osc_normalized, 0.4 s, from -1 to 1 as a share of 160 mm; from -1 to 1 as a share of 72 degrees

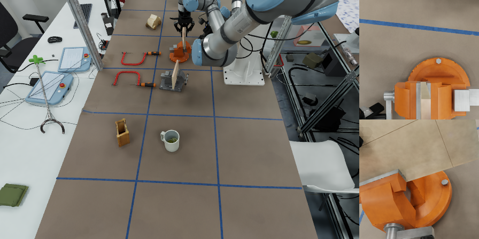R 316 -200 53, 64 37 -68, 10 -91 -40, 30. L 401 -165 173, 0 0 -100, 99 10 0, 31. Camera 378 1110 998, 3 -57 -82, -100 -4 0

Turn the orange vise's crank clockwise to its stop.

[-0.052, -0.034, 0.056, 0.000, 0.000, 0.000, 0.26, -0.006, 0.003, 0.096, 0.000, 0.000, 0.000, 0.26]
